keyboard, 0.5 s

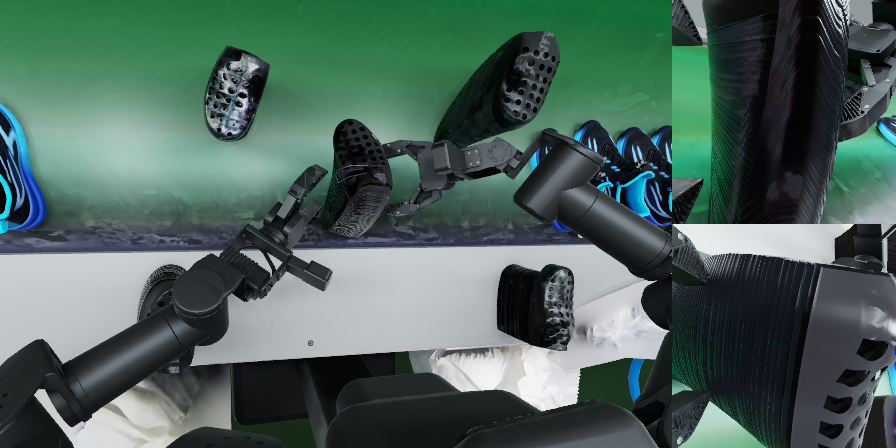R 231 799 28, -73 66 -18, -9 17 98, 92. L 138 799 29, 64 41 65, 5 82 -57, 108. Camera 877, 19 98 -7, 98 -19 0

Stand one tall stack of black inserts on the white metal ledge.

R> a5 r18 s2 x2 L> d6 r18 s1 i1 l1
